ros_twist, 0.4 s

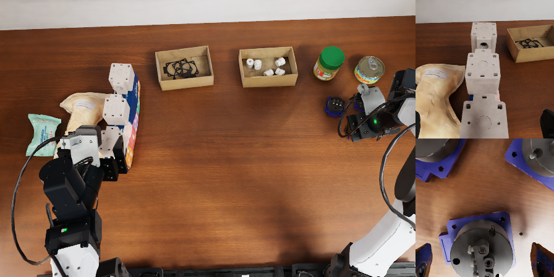R 375 -381 25, 22 5 -98, 17 -99 -2, 75. L 303 275 183, 91 -5 -42, -5 -100 0, 89. Camera 19 37 900, 36 0 -93, -3 -100 -1

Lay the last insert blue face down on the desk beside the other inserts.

right_twist: {linear: {x: -0.022, y: 0.007, z: 0.104}, angular: {x: -0.03, y: -0.07, z: 0.00}}
right_gripper: {position: 0.097}
left_twist: {linear: {x: 0.000, y: 0.000, z: 0.000}, angular: {x: 0.00, y: 0.00, z: 0.00}}
left_gripper: {position: 0.089}
